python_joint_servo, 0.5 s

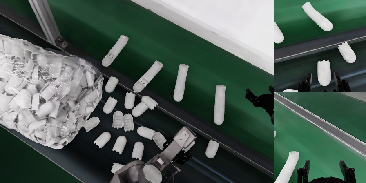R joints -6 32 19 -100 16 43 23, 502 -433 99, 82 7 -57, 9 -100 0, 70. L joints -15 7 64 -101 -34 51 27, 343 -168 32, 49 -56 -67, -75 -66 0, 52. Camera 100 -5 1086, 39 -2 -92, -4 -100 0
right.servo_j([-0.106, 0.553, 0.335, -1.740, 0.281, 0.751, 0.408])
right.gripper.move(0.070)
left.servo_j([-0.269, 0.124, 1.123, -1.761, -0.599, 0.888, 0.470])
left.gripper.move(0.052)

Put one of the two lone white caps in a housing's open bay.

left.servo_j([-0.304, 0.131, 1.174, -1.711, -0.641, 0.823, 0.492])
